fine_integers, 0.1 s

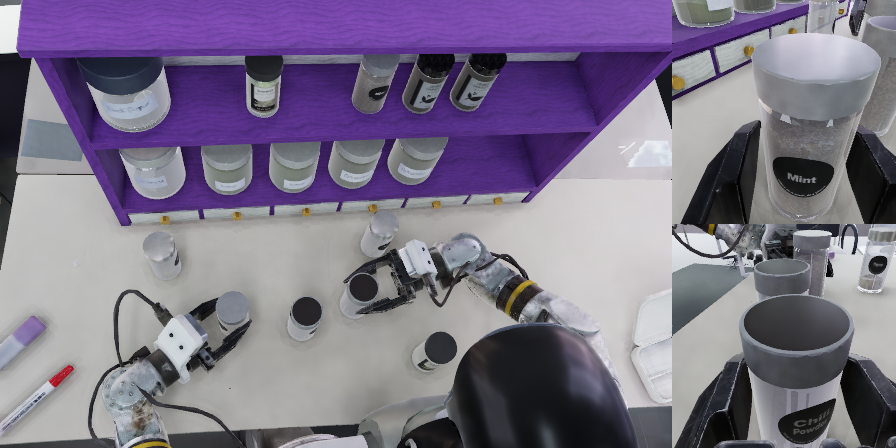R 235 35 62, -24 95 -19, 97 24 0, 43. L 223 211 55, 59 -80 -15, -80 -59 1, 42. Camera 13 201 859, 38 -17 -91, -12 -98 13
23486,3523,6162,-11481,-14659,-9429,4342,22349,21094,5465,18060,-9056,15430,4228

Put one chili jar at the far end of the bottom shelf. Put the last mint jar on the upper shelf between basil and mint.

24359,2733,6638,-12273,-14134,-10149,0,24270,20773,7007,18041,-8993,15566,0
